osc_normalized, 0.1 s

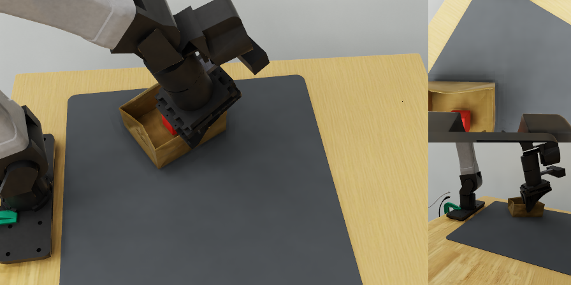R 236 48 40, 29 17 -94, 46 -89 -1, 20. Camera 211 -398 683, 8 56 -83, 99 -14 0

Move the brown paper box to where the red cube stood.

[0.000, 0.000, 0.000, 0.003, 0.000, 0.002, 0.61]
